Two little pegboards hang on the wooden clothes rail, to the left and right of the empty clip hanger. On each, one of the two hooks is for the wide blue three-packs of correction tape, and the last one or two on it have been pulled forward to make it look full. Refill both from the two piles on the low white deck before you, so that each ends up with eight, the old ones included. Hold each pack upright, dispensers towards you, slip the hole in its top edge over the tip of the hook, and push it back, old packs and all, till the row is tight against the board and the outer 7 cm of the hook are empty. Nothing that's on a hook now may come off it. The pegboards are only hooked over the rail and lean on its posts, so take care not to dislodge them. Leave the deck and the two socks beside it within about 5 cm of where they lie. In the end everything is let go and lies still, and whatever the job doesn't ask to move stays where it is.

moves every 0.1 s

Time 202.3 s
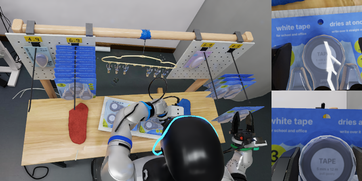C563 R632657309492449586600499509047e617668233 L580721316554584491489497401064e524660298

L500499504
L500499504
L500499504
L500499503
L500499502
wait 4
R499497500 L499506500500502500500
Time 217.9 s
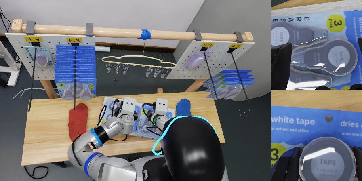C563 R564723326507579560600497492046e589689267 L528716324511577563599500483063e486678273

R498495504
R498495504
R498495504
R499496503
R499497502
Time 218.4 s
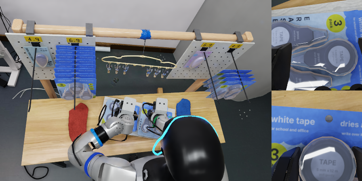C563 R564722327508579561600497492046e589689267 L528716324511577563599500483063e486678273

R499498502
hold
hold
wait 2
R507492496505500501490 L502498498500504498500
R513483492509499501490 L503496496500508496500
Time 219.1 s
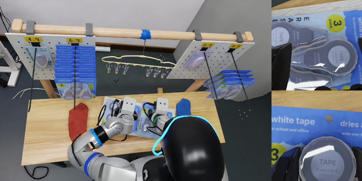C563 R566721327507577563600498491046e591689265 L528715324513576563598499481063e485677273

R518473489515498501490 L506494492500513493500
R520468488519497501490 L508493490500516492500
R515473490517497501490 L509494490500514493500
R516472491518497502490 L510495492501515493500
R520472490519497502490 L511497491501517493500
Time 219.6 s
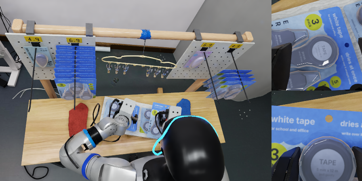C563 R575711322504561579600501494046e602686253 L532713320535573558591488460063e480673271

R520476492516498501490 L508499493502514495500
R520475494518499501490 L509501492502515495500
R526473494520499501490 L511503491502517495500
R525477494517500499490 L508503494502514496500
R525474497519499499490 L507506495502514497500
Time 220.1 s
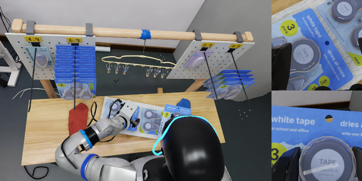C563 R585703318502543590600503496046e611678240 L536713317552569551579483441063e478671270

R528474495520498498490 L507506495503517496500
R528481494516499497490 L505506497503514498500
R527478493517498497490 L504506497504514498500
R529477490518497497490 L505506496504516498500
R528481489516498496490 L504506496503514499500
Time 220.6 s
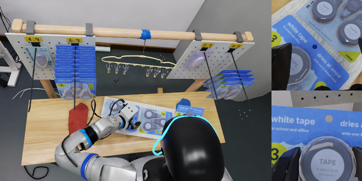C563 R596693315499516599600504501046e613670230 L540715316568563539561482423063e477670271

R528478489516498496490 L502505497504514500500
R530475487517497497490 L502505496504515500500
R530478486515498497490 L502504497504515501500
R531475487515499498490 L500504496503515502500
R531474486515499498490 L501503495503516502500
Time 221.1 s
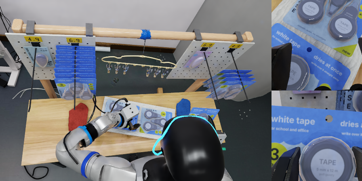C563 R607683312494491599600502506046e612667227 L541715314575561526542486410063e478669273

R532474485515500498490 L501503495503515502500
R533473486515500497490 L500503496504514503500
R533471486515501496490 L501502496504515503500
R534470487515501496490 L501502497503515504500
R534468488515501496490 L501502497503516505500
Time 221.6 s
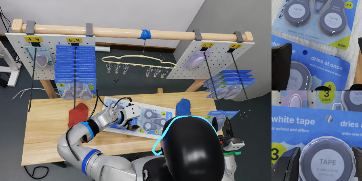C563 R617672308491470595600500509046e614666227 L542716313577563513523492403063e479668276

R535467489515500496490 L500503496504517507500
R528475491511501496490 L499503497503514506500
R525479494509502497490 L499505500503514508500
R523480497508501497490 L498506503504516510500
R521481500507501497490 L496509509504519513500
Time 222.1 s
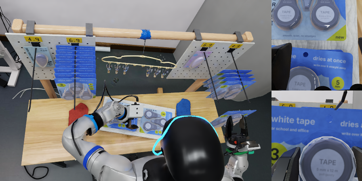C563 R627660306488452587599496511046e616666231 L542716313570571497496499400063e482666282

R518485502505502497490 L491512512503518514500
R512492501502502498490 L492511510502512510500
R508497501 L490508509501508508500
R506499501 L491506509501506506500
R506499502 L492504511501505506500
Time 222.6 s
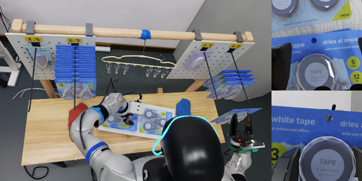C563 R629658307488448585599495511046e617667233 L539719316559579487480500402063e487664288

R505500502498502498490 L493504510501505505500
R505500502498502498490 L495503508500504504500
R504500501498501498490 L495503508500503503500
R503500502 L494502508500503503500
R504501502 L493502509501503503500
